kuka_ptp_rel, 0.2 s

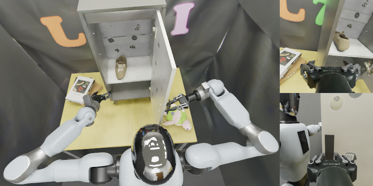R joints 1 10 -29 109 78 -12 -81, 286 -135 518, -25 95 -18, 97 25 0, 30. L joints 47 5 -7 -132 -119 13 -35, 524 259 388, 86 -20 -47, -11 -97 22, 101. Camera -96 38 1315, 53 -3 -85, -8 -100 -2

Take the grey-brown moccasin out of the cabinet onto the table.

R: GRIP(0.1)
L: PTP_REL {A1 -21.44, A2 -26.85, A3 5.89, A4 4.00, A5 -9.00, A6 19.69, A7 -31.19}
L: GRIP(101.4)
